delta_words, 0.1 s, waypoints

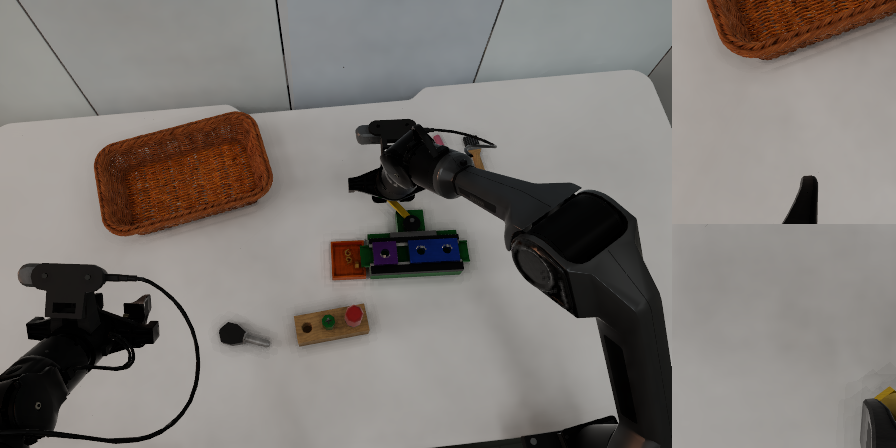R 92 794 387, 0 98 21, 100 -1 5, 17. L -277 640 154, 3 79 61, 100 -1 -4, 55. Camera 846, 0 92 38, 100 0 0

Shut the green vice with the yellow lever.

R left 7 up 2 near 5 tipaway 0 close 1 L right 0 tipaway 0 open 1
